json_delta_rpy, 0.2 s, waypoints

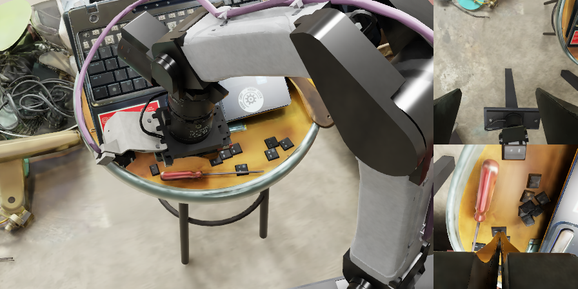R 253 -75 19, -1 10 -99, 100 10 0, 0. L 277 280 317, 47 2 -88, 3 -100 0, 87. Camera -120 4 713, 48 -12 -87, -23 -97 0

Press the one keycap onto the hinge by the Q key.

{"right": {"position": {"x": 4.8, "y": 3.0, "z": 10.0}, "rotation": {"roll": -4.0, "pitch": -2.3, "yaw": -1.2}}, "left": {"position": {"x": 0.0, "y": -0.2, "z": 0.2}, "rotation": {"roll": 0.0, "pitch": -0.1, "yaw": 0.0}}}
